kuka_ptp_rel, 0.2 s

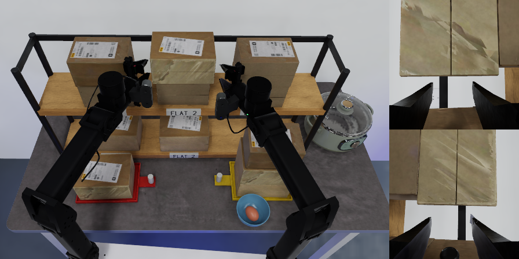R joints 23 89 97 -11 -5 -90, 466 -107 442, 89 46 -8, 8 1 100, 51. L joints -21 88 98 -10 -1 90, 477 131 444, 93 -36 -7, -8 -1 -100, 48. Camera -246 -16 1084, 61 -1 -79, 2 -100 2

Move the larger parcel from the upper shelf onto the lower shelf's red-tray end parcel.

R: PTP_REL {A1 0.40, A2 3.87, A3 4.48, A4 -0.59, A5 0.21, A6 0.36}
R: GRIP(49.7)
L: PTP_REL {A1 -0.25, A2 0.21, A3 0.23, A4 -0.16, A5 0.09, A6 0.08}
L: GRIP(49.4)
